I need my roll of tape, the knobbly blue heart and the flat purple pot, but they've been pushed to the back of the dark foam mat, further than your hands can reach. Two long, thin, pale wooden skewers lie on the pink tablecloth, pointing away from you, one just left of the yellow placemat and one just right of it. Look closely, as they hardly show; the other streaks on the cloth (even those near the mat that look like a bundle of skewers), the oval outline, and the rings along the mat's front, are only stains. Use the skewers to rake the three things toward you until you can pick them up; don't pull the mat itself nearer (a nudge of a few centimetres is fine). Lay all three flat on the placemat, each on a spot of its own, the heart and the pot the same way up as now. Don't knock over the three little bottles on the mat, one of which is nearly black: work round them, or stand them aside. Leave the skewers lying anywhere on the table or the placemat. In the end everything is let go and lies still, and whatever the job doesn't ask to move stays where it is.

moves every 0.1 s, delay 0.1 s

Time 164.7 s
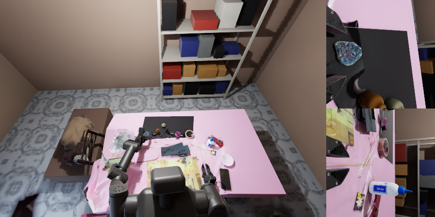C552 R591835356497529596600500503023e591762235 L450838432515572568598500479078e426758312

R461482545492499500514 L500516515
R457490550490499500511 L500515512
R455492554490499500516 L499507508500500500462
R455490556491499500512e485525542 L499500504500500500462
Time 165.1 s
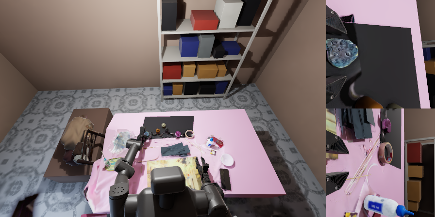C552 R579832371497542590600500503036e593763240 L450844436515572568598499479075e434754319

R455491556491500500516e477527549 L498497503500500501470
R455490556491501500512 L499499501500500500488
R455490557491500500516 L499499501500500500488
R455490558490500500512 L499499500500499500488
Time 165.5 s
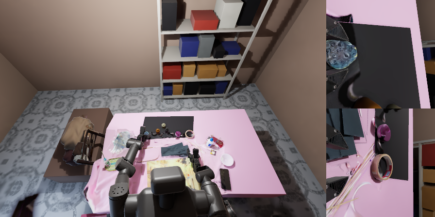C552 R564832392498557582600500502054e586771261 L450844436515572568598500479054e435753320

R456491558490500500516 L499490498
R455490559491500500511 L501481495
R456492556490500500516 L499475493
R456492554490500500511e464475578 L501472492e471502486
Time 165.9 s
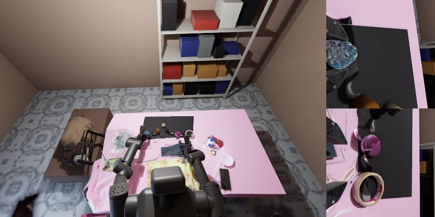C552 R548832413499569572600499502071e574773289 L450839435514572568598500480054e430755317

R466491544493500500512e475473563 L500482495e480499493
R477492534495500499507 L499494498
R489497517497500499500
R494498506
